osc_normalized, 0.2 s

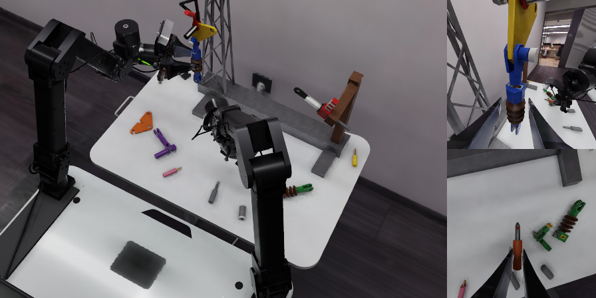R 304 -83 85, 33 -16 -93, -28 -96 6, 14. L 418 132 255, 35 -94 -1, -94 -35 4, 44. Camera -399 -397 1233, 51 27 -82, 48 -88 0

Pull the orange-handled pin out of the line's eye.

[0.007, 0.060, -0.130, 0.045, -0.023, -0.067, 1.00, 0.000, 0.000, 0.000, 0.000, 0.000, 0.000, -0.03]
